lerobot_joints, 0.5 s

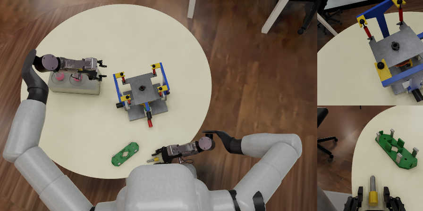R joints 56 51 -115 -103 38 -19 19, 203 11 14, -11 91 -40, 99 12 0, 37. L joints -95 40 108 -47 -49 -17 -69, 588 202 221, 17 -66 -73, -94 13 -33, 36. Camera 63 -4 1176, 33 -2 -94, -11 -99 -2
{"right_j1.pos": 56.0, "right_j2.pos": 51.1, "right_j3.pos": -114.8, "right_j4.pos": -103.2, "right_j5.pos": 37.9, "right_j6.pos": -18.8, "right_j7.pos": 18.6, "right_grip.pos": 53, "left_j1.pos": -94.8, "left_j2.pos": 39.6, "left_j3.pos": 108.0, "left_j4.pos": -46.8, "left_j5.pos": -49.2, "left_j6.pos": -17.4, "left_j7.pos": -68.6, "left_grip.pos": 52}

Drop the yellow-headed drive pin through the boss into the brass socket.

{"right_j1.pos": 56.1, "right_j2.pos": 51.0, "right_j3.pos": -114.7, "right_j4.pos": -103.2, "right_j5.pos": 38.3, "right_j6.pos": -18.3, "right_j7.pos": 18.9, "right_grip.pos": 0, "left_j1.pos": -94.8, "left_j2.pos": 39.6, "left_j3.pos": 108.0, "left_j4.pos": -46.8, "left_j5.pos": -49.2, "left_j6.pos": -17.4, "left_j7.pos": -68.6, "left_grip.pos": 52}
